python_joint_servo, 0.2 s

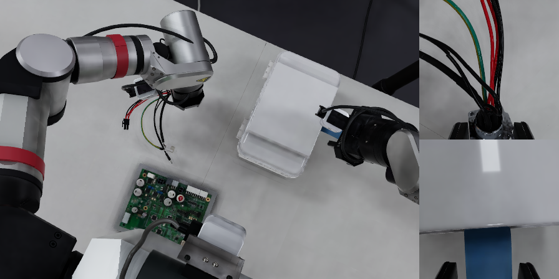R joints -56 -49 52 -67 93 -50 18, 429 -171 108, 14 43 -89, 99 -7 12, 51. L joints -73 42 -77 -70 -109 -67 91, 382 184 93, -5 7 -100, 76 65 0, 36. Camera 146 16 1166, 14 6 -99, 41 -91 0
right.servo_j([-0.982, -0.847, 0.916, -1.169, 1.616, -0.864, 0.312])
right.gripper.move(0.051)
left.servo_j([-1.281, 0.733, -1.351, -1.227, -1.898, -1.174, 1.594])
left.gripper.move(0.036)

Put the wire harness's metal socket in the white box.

right.servo_j([-0.934, -0.832, 0.847, -1.114, 1.501, -0.859, 0.174])
right.gripper.move(0.052)
left.servo_j([-1.287, 0.752, -1.345, -1.247, -1.892, -1.180, 1.592])
left.gripper.move(0.000)
